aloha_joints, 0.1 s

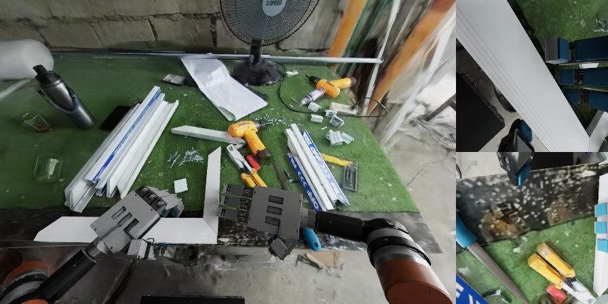R joints 138 -71 59 95 83 -58 132, 421 -272 27, 16 -20 -97, -75 -66 1, 133, tips -101 -37 149, -158 -193 132, -128 -210 130, -101 -231 127. L joints -88 -110 -63 106 -11 -32 -149, 409 9 21, 1 -1 -100, 100 -8 1, 36, tips -102 48 144, -110 132 142, -72 130 133, -27 109 93. Camera 290 -193 582, 59 3 -81, 2 -100 -2
[-1.533, -1.923, -1.102, 1.856, -0.188, -0.553, -2.608, 0.25, -0.102, 0.048, 0.144, -0.110, 0.132, 0.142, -0.072, 0.130, 0.133, -0.027, 0.109, 0.093, 2.415, -1.235, 1.024, 1.649, 1.452, -1.015, 2.301, 0.93, -0.101, -0.037, 0.149, -0.158, -0.193, 0.132, -0.128, -0.210, 0.130, -0.101, -0.231, 0.127]

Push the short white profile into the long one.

[-1.534, -1.929, -1.107, 1.856, -0.187, -0.564, -2.607, 0.49, -0.102, 0.051, 0.143, -0.112, 0.135, 0.142, -0.079, 0.142, 0.138, -0.045, 0.144, 0.128, 2.415, -1.235, 1.024, 1.650, 1.452, -1.015, 2.302, 0.95, -0.101, -0.038, 0.148, -0.158, -0.193, 0.132, -0.128, -0.210, 0.130, -0.101, -0.230, 0.127]
